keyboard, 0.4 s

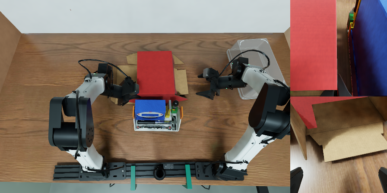R 250 744 354, -81 56 17, 21 0 98, 92. L -44 726 289, 85 53 -1, 1 -3 -100, 2. Camera 820, -2 93 37, 100 2 0

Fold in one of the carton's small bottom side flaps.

R> d6 w4 e1 L> x2
